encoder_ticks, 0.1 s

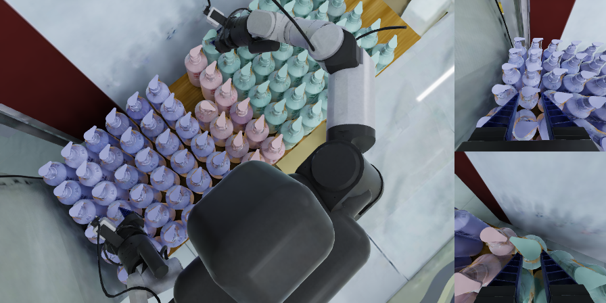R joints 112 -155 -84 -57 20 -16 27, 567 -377 202, 66 24 -72, 36 -93 1, 33. L joints 20 33 -22 -145 -16 64 46, 330 240 260, 80 7 -59, 9 -100 0, 49. Camera 119 -17 1230, 12 -12 -99, -69 -72 0
3318,287,1098,1397,2280,1868,2359,33,2272,2419,1802,397,1861,2779,2573,49

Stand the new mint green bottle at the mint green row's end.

3329,282,1090,1405,2278,1864,2352,0,2272,2419,1802,397,1861,2779,2573,50
